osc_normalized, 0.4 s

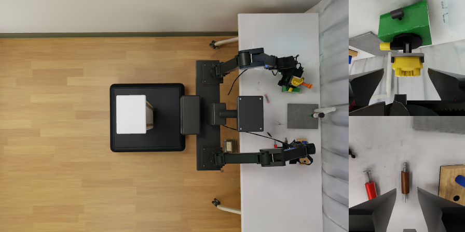R 461 -173 48, 8 10 -99, 99 6 8, 35. L 444 224 149, 72 -32 -62, 41 91 1, 84. Camera -266 -50 1983, 2 2 -100, 100 1 2

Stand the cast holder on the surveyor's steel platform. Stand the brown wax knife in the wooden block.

[-0.002, -0.001, 0.001, 0.000, 0.000, 0.000, 0.20, 0.000, 0.000, 0.000, 0.000, 0.000, 0.000, -1.00]
